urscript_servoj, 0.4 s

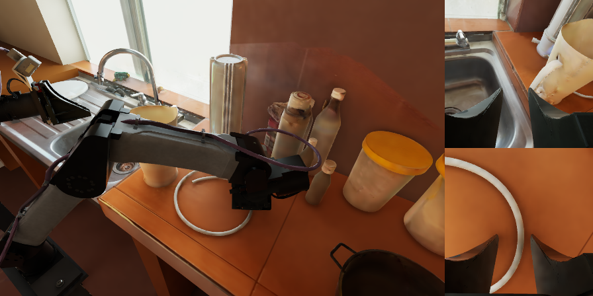R joints -50 135 117 -59 -37 -76, 378 -567 20, 58 25 -78, 48 -88 8, 42. L joints -62 78 41 35 -36 -16, 275 -93 185, 90 -44 -4, -41 -88 25, 33. Camera 28 -679 501, 66 39 -64, 53 -84 4
servoj([-0.8775, 2.3508, 2.0458, -1.0376, -0.6492, -1.3277]) # right
rq_move(131) # right
servoj([-1.0855, 1.3696, 0.7069, 0.6191, -0.6336, -0.2787]) # left
rq_move(158) # left

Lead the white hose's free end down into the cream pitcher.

servoj([-0.8776, 2.3543, 2.0262, -1.0011, -0.6607, -1.3363]) # right
servoj([-1.0088, 1.2401, 0.6226, 0.5709, -0.4535, -0.2409]) # left
rq_move(154) # left
